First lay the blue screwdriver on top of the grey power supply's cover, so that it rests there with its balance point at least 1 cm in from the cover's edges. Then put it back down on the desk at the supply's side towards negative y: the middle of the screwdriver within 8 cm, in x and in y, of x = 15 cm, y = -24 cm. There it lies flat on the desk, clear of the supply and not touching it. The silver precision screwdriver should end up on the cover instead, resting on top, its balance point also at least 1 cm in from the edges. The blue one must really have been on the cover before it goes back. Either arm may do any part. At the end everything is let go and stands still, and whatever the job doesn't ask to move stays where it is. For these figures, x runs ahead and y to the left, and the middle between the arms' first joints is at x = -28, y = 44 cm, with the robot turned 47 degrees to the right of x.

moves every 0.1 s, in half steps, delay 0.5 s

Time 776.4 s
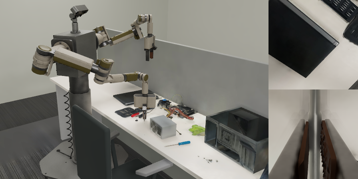C520 R514718706500600505400499509009 L525633780500600499463499407084

R560484396
R557496397500500498493
R555500399
R552500405498500498493
R547500416
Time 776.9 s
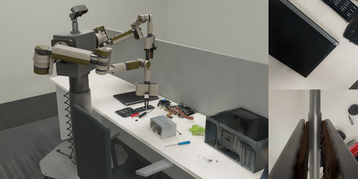C520 R520697696501600505400500508009 L525633780500600499463499407084

R541502429500502498493
R530518450
R517532468
R508532487
R500528498
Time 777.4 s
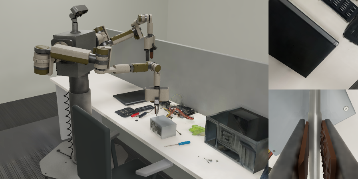C520 R535697669502600504400502507009 L525633780500600499463499407084

R498518500
R500510500
hold
hold
hold
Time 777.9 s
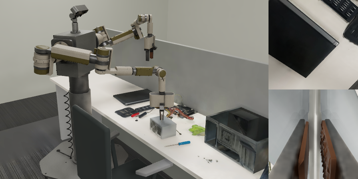C520 R540703662503600505400503508009 L525633780500600499463499407084

hold
R500500500500500500515
R500500500500500500515
R500500500500500500505
hold
